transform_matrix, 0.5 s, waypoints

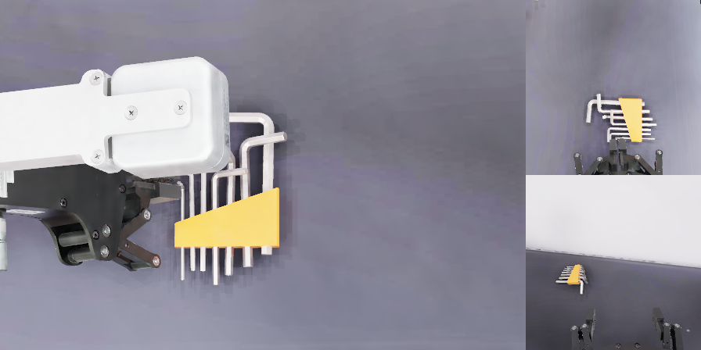R 459 -222 157, 80 14 -58, 17 -99 -1, 70. L 404 97 30, 4 -54 -84, -100 -7 0, 2. Camera 303 -1 718, 15 6 -99, 0 -100 -6
right matrix: 0.569 0.169 0.805 0.459 0.090 -0.986 0.143 -0.222 0.817 -0.009 -0.576 0.157; gripper: 0.070
left matrix: 0.054 -0.998 0.036 0.404 -0.836 -0.065 -0.544 0.097 0.545 -0.001 -0.838 0.030; gripper: 0.002

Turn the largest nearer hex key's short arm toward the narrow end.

left matrix: 0.037 -0.999 0.008 0.399 -0.976 -0.037 -0.217 0.075 0.217 0.000 -0.976 0.031; gripper: 0.000
